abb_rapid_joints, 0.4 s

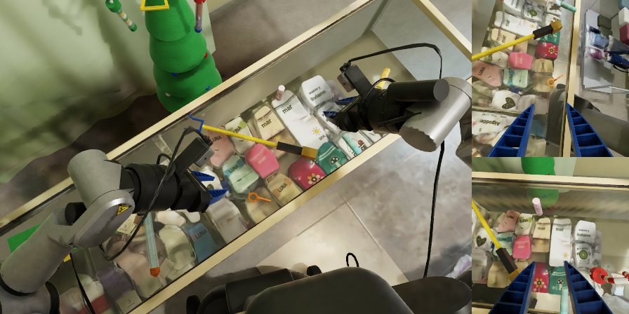R joints -25 -75 9 -115 -75 69 -80, 439 -287 137, 48 25 -84, 42 -91 -3, 40. L joints -50 61 -31 -119 -83 -74 -94, 320 43 166, -1 -64 -77, -81 -44 37, 44. Camera 186 31 910, 25 -6 -97, -25 -97 0
T_ROB_R: MoveAbsJ [-24.6,-75.5,9.4,-115.2,-75.3,69.1,-79.8], vmax, fine, tool0;
T_ROB_R: g_MoveTo 40.0;
T_ROB_L: MoveAbsJ [-49.9,61.0,-31.0,-119.1,-83.2,-73.8,-94.4], vmax, fine, tool0;
T_ROB_L: g_MoveTo 43.8;

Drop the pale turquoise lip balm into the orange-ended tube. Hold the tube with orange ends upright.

T_ROB_R: g_MoveTo 40.3;
T_ROB_L: MoveAbsJ [-58.8,68.1,-48.7,-118.3,-88.9,-75.9,-117.3], vmax, fine, tool0;
T_ROB_L: g_MoveTo 44.5;
